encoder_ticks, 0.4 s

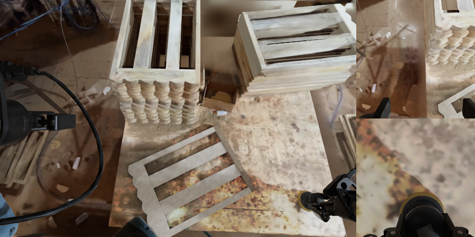R joints -20 -67 -157 -35 85 31, 243 -257 49, 18 14 -97, 62 -79 0, 47. L joints -46 -54 -110 -86 73 41, 369 509 425, 47 0 -88, -1 -100 -1, 87. Camera 190 222 835, 41 2 -91, 4 -100 -1
1816,1280,264,1645,3010,2399,47,1522,1437,800,1068,2879,2517,87

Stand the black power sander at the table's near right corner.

1819,1305,271,1614,3010,2402,7,1522,1437,800,1068,2879,2517,87
